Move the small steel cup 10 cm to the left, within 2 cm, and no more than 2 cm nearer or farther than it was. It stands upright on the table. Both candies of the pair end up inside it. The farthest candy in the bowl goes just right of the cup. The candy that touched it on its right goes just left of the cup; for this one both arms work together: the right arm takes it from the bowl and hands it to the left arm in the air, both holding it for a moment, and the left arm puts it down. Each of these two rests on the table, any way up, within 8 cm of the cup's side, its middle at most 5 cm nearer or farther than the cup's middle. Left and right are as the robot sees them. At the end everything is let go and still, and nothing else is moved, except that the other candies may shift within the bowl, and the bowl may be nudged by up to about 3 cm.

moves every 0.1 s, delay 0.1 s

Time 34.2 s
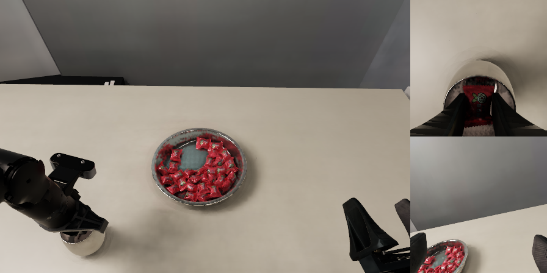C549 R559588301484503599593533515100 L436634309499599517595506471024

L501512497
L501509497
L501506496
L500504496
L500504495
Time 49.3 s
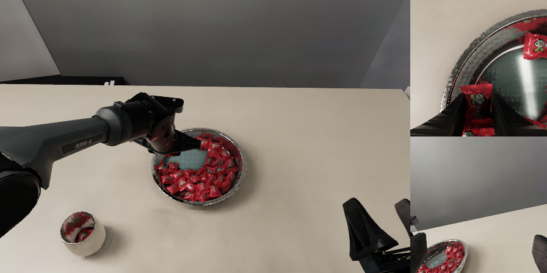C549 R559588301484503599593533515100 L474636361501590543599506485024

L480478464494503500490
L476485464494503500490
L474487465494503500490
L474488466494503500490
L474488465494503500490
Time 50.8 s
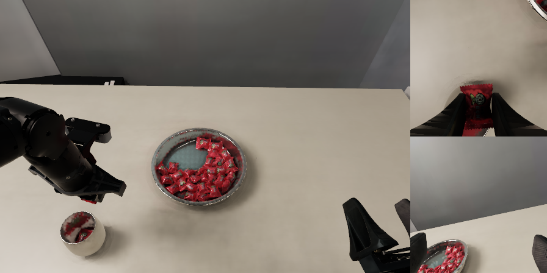C549 R559588301484503599593533515100 L443622318499598517596506473024

L481506471
L486515479
L491521487500501499490
L495522492
L499519500502501498490
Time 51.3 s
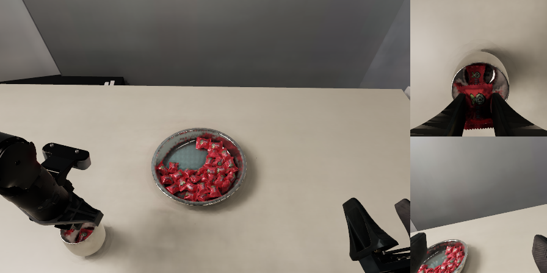C549 R559588301484503599593533515100 L436628307498599512596505472024

L502516504503501498490
L503515506503500498490
L503514505502500498490
L503513505
L503509504
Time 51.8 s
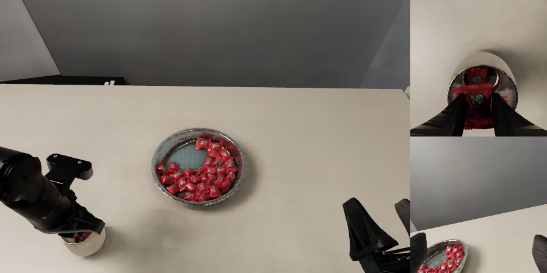C549 R559588301484503599593533515100 L435633307499599513596505471024

L503509504
L503509504
L503510504
L503508503
L502505503
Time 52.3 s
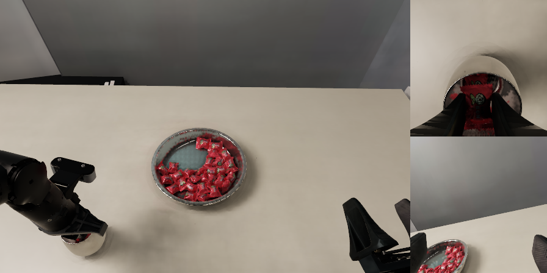C549 R559588301484503599593533515100 L436637308499599513596505471024

L502503502
L502502502
L502502502
L502502503
L502502503
L502501502
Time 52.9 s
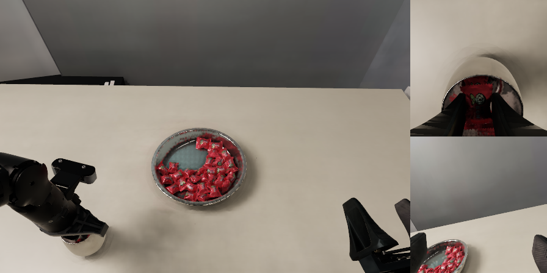C549 R559588301484503599593533515100 L436637308499599513596505471024

L502501501
L502501501
L502501501
L502501501
hold
L501501501501500499514
L501500501501500500507
L500500500
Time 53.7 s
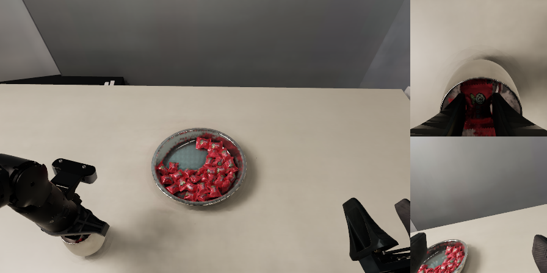C549 R559588301484503599593533515100 L436638308500599514596504472028

hold
hold
hold
L500486501
L500472502
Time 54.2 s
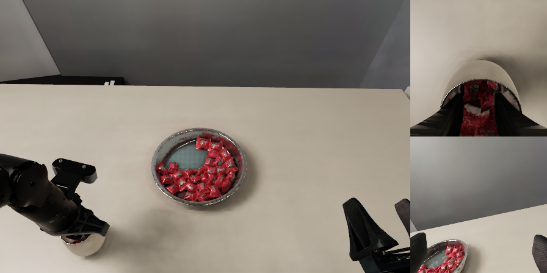C549 R559588301484503599593533515100 L436638309500599515596504472030

L511460513502500499500
L521454524503500499500
L528466531504500499500
L530480533505500499500
L530491531504499499500
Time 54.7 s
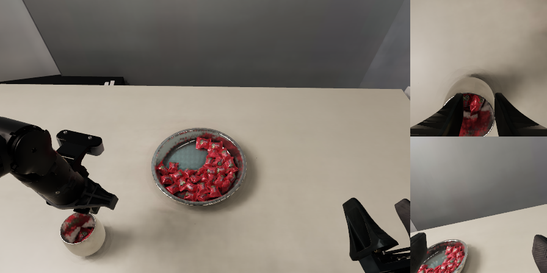C549 R559588301484503599593533515100 L443625317502598519596503472030

L530496532505499499500
L531497536507500499500
L532498538509500499500
L522497527507500499500
L522497527507500499505
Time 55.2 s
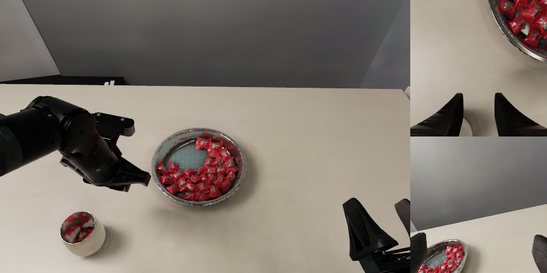C549 R559588301484503599593533515100 L455625329503597524596503472030

L524497530507500499505
L530498536509500498500
L522497527507500498500
L523497528507500498500
L525497530507500499500
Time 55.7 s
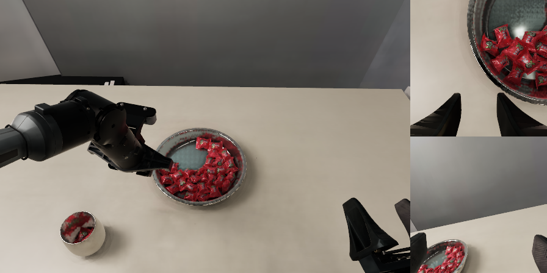C549 R559588301484503599593533515100 L464627339505595531596504473034

L531497536509500498500
L523497526507500499500
L523497527507500499500
L526498530507500499500
L531500535508500498500
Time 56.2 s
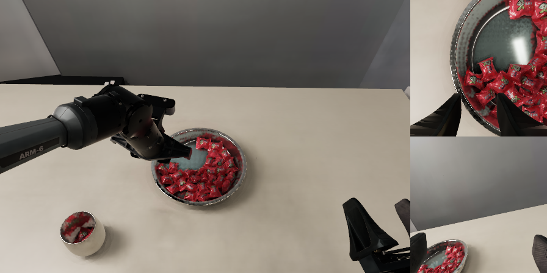C549 R559588301484503599593533515100 L473628349506593537596504473034

L523498526506500498500
L523501525506500498500
L524502527506500499500
L527504530506500499500
L523502525505501499500
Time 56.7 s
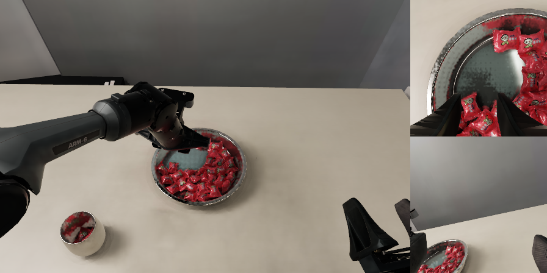C549 R559588301484503599593533515100 L483632361507590542596505474034

L519502521504501499500
L516501518504501499500
L515500517504500499500
L513499514504500499500
L511497512503500499500
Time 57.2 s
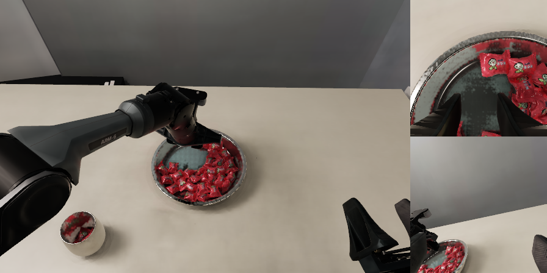C549 R559588301484503599593533515100 L488636367507590544596505474034

L510496511503500499500
L509495510503501499500
L509496509
L509497509
L508496508
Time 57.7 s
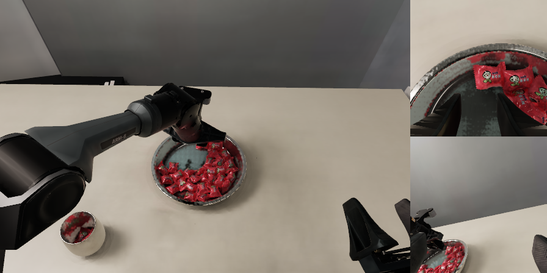C549 R559588301484503599593533515100 L491637370508589545597504474034

L506495505
L504494502
L503494501
L503493501
L503493501
L502493502
L502493502
L502493502
L502494501
L502494501
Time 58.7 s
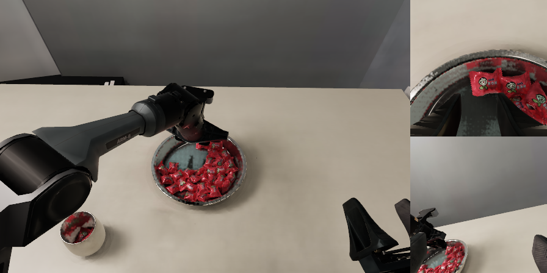C549 R559588301484503599593533515100 L493638371509588546596504474034

L502495501
L501495501
L501495501
L501496500
L501496500
L501496500
L501496500
L501496500
L501496500
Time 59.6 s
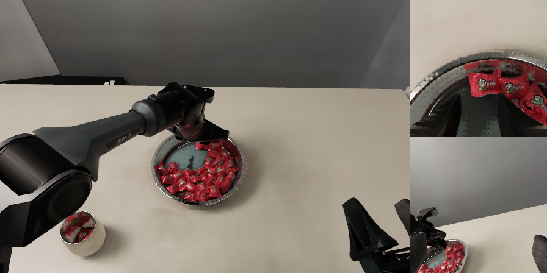C549 R559588301484503599593533515100 L493637372509588546596504474034

L500497501
L500497501
L500497501
L500498501
L500498501
L500498501
hold
L502507505501498500500
L504514509
L504516510501497500500
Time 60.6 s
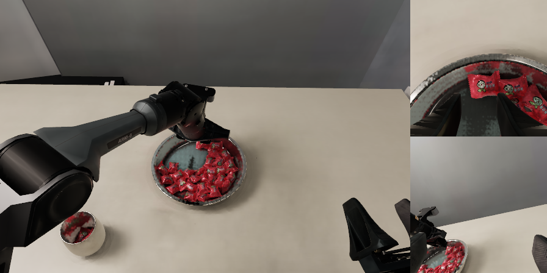C549 R559588301484503599593533515100 L493638372508588546596505474034

L504516509
L505513508
L505510507
L505508506502499498500
L505507506
